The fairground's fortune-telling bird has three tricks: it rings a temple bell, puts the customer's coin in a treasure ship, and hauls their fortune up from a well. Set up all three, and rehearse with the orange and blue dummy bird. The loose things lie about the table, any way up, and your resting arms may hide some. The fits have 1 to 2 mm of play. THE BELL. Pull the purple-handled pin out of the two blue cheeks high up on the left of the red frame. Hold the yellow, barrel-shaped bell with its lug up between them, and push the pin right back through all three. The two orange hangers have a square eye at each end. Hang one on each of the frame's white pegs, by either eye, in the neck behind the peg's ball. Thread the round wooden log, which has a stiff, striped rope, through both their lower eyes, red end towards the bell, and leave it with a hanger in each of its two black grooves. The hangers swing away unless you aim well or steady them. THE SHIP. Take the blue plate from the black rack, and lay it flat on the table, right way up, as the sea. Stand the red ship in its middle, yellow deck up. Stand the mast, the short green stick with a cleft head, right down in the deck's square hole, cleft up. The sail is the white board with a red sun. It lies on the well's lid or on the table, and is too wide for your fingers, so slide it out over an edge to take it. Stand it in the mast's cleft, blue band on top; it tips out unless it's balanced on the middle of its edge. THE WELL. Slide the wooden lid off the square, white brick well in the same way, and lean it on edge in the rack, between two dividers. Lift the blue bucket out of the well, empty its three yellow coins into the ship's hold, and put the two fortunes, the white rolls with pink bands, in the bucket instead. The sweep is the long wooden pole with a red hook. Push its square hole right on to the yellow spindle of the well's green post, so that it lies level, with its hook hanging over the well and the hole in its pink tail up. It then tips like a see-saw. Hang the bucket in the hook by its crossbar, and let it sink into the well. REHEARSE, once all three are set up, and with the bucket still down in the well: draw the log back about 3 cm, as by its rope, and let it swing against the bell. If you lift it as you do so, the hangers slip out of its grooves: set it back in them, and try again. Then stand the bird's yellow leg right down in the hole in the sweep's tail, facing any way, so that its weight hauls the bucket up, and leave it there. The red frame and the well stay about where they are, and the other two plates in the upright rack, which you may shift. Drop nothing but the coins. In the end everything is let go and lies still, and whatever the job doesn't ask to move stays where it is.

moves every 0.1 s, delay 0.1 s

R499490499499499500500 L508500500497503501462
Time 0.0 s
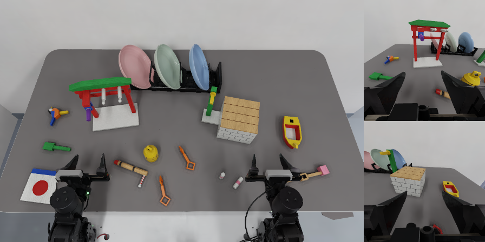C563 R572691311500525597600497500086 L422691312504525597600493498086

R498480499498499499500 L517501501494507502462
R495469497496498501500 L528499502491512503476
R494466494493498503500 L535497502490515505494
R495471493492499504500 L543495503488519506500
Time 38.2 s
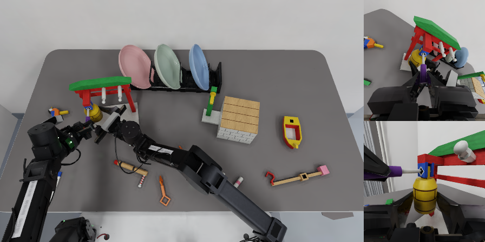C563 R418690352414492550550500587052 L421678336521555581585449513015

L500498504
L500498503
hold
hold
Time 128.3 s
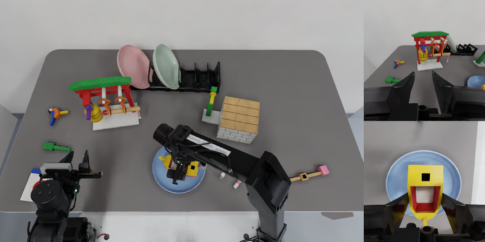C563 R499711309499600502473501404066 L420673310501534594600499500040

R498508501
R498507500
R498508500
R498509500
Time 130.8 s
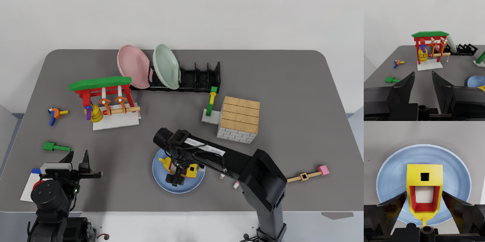C563 R499716309498600503473502404085 L420673310501534594600499500040

R500479500
R501479500
R501482499
R501490498
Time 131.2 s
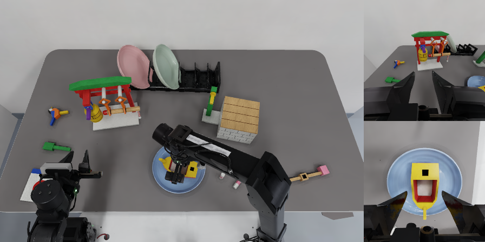C563 R499709309498600503473502404085 L420673310501534594600499500040

R501496499
hold
hold
hold
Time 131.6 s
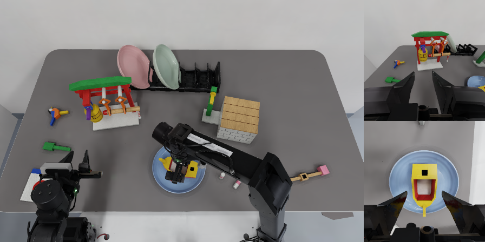C563 R499707309498600503473502404085 L420673310501534594600499500040

R506497504502496498460
R512494508505492495460
R522489515508486492460
R528486519510481489460
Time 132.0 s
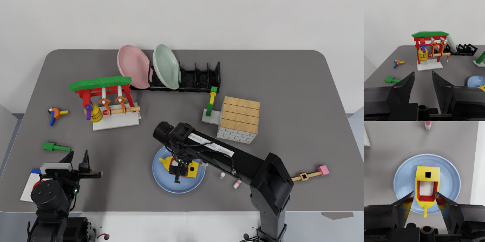C563 R502705311502600507480507402044 L420673310501534594600499500040

R533485525511477486462
R534486527512475484479
R532487529511474482500
R528488531510473482500
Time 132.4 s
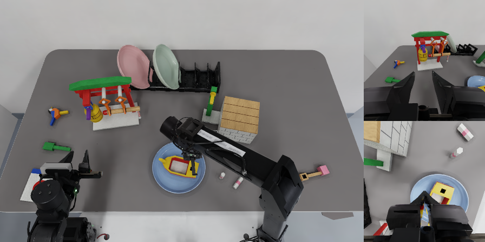C563 R513699320514596523509522403000 L420673310501534594600499500040

R524489531509473482500
R523488531509473481500
R521487529507473480500
R521486529506474479500
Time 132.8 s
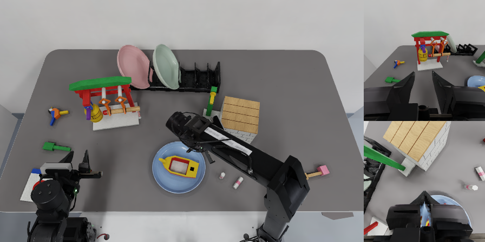C563 R521695330525589539546525415000 L420673310501534594600499500040

R521486530506475478500
R520485531506476477500
R519485535506478475500
R519485539507479474500
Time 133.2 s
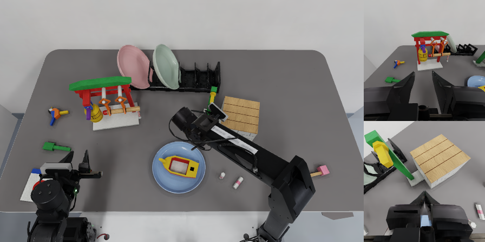C563 R529691340533578553575513435000 L420673310501534594600499500040

R518489539507483475500
R516492538506487476500
R511497531505491481500
R509501524504494486500
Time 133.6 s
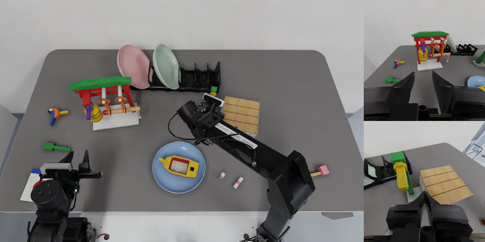C563 R535689353543562566587492451000 L420673310501534594600499500040

R504504514503497493500
R501506508503499497500
R499503504
R499500503
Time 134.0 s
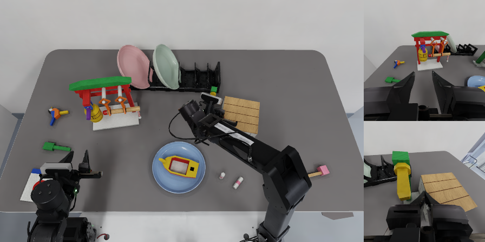C563 R537691357545557569588484455000 L420673310501534594600499500040

R499498503
R499498503
R499498503
R500499502
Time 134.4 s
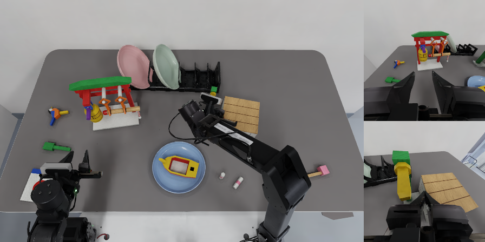C563 R536691357545556569588485455000 L420673310501534594600499500040

hold
hold
hold
hold
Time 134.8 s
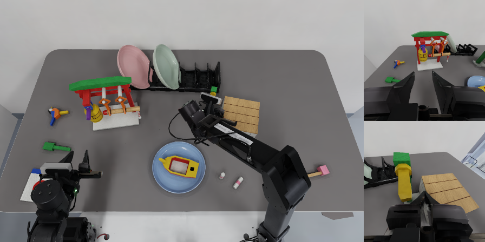C563 R536691358545556570588485455000 L420673310501534594600499500040

R500503501
R500506502
R500508502
R500508502
R500505502
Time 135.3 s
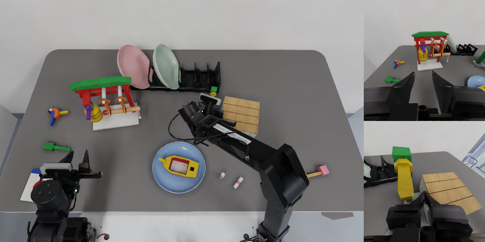C563 R536693358545556570588485455000 L420673310501534594600499500040

R501502501
R504500500
R507500499
R510499498
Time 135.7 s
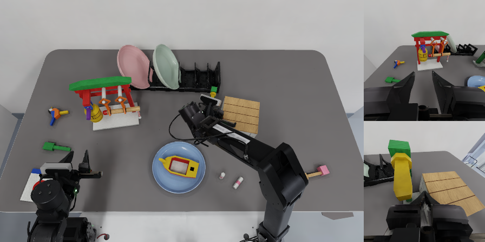C563 R537694358546555569588484454000 L420673310501534594600499500040

R510499498
R510500498
R509501498
R507500499
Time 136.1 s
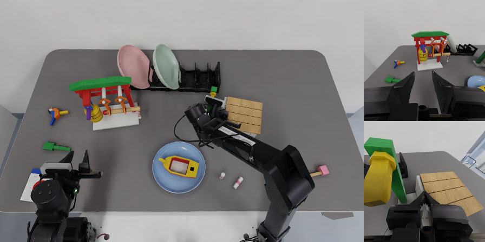C563 R541694357546555569587484454000 L420673310501534594600499500040

R505500499
R505500499
R507500499
R506500499
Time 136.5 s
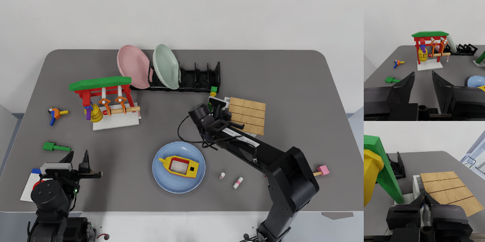C563 R544695357546555569587484454000 L420673310501534594600499500040

R503499500
R500500500
hold
hold
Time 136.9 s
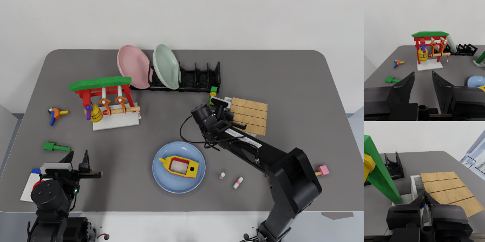C563 R545695357546555569587484454000 L420673310501534594600499500040

R498494500
R497488501
R497481496
R497479490
R504479480498496501534
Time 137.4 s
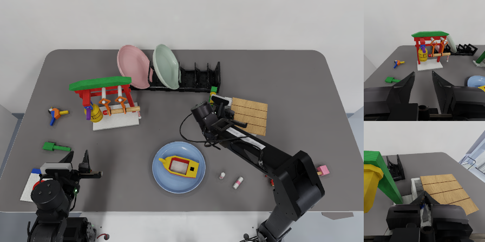C563 R545690356546555570588485455000 L420673310501534594600499500040

R511480473496494501534
R508488481496495501523
R511492481494492501500
R516493476492489501500
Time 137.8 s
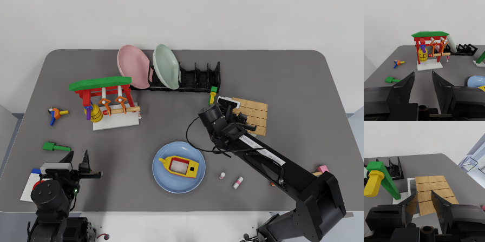C563 R548683348541558571590485460033 L420673310501534594600499500040

R517488477494488501500
R514493479495484500500
R514497478495480499500
R511497486499477498500
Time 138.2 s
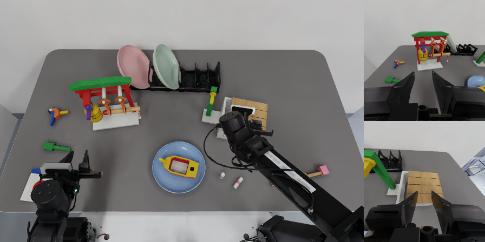C563 R556680338529563572596483476033 L420673310501534594600499500040

R507499494503476496500
R505500499506477494500
R504498500509478493500
R505496500511479492500
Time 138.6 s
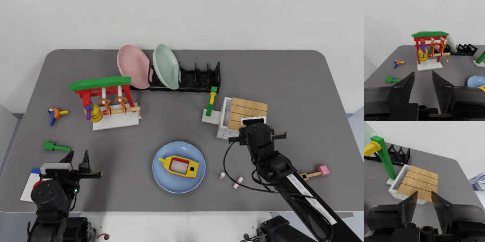C563 R562681334513560579597477501033 L420673310501534594600499500040

R505496499511480490500
R505496496511481489500
R505497494512481488500
R504498493512481487500
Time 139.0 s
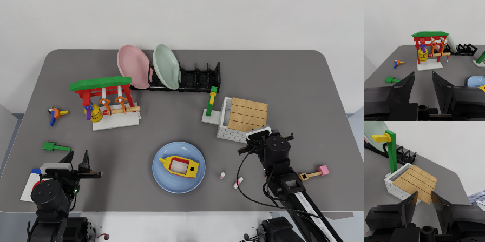C563 R567683332502550587591463518033 L420673310501534594600499500040

R502498492512482486500
R501499492512483485500
R501500493512483484500
R500499494511483484500
